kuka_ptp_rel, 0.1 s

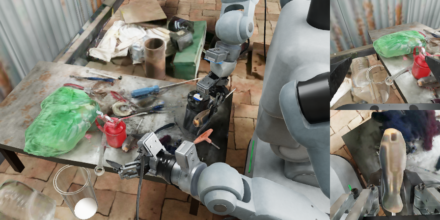R joints -103 -78 84 134 148 -19 19, 235 73 167, 11 32 -94, 91 -40 -3, 28. L joints 98 -62 -73 -135 -37 35 27, 421 331 246, 93 -26 -26, -27 -96 -4, 101. Camera 169 717 859, 21 -66 -72, -95 -31 0

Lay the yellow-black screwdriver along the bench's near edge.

R: PTP_REL {A1 -1.09, A2 -1.40, A3 0.26, A4 0.04, A5 -0.94, A6 1.36, A7 0.46}
R: GRIP(0.0)
